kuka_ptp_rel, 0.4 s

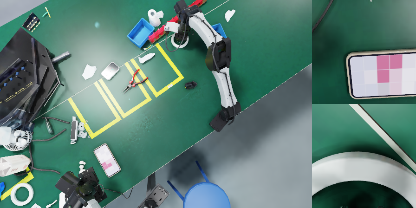R joints -21 151 136 -71 -6 -52, 490 -487 17, 11 7 -99, 51 -86 0, 19. L joints 8 91 77 -74 -5 -63, 281 365 153, 3 9 -100, 95 -33 0, 97. Camera 240 18 1025, 9 -12 -99, -75 -66 1

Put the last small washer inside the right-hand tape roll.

R: PTP_REL {A1 0.08, A2 -4.38, A3 -2.61, A4 0.73, A5 0.20, A6 -0.17}
R: GRIP(18.2)
L: GRIP(96.7)
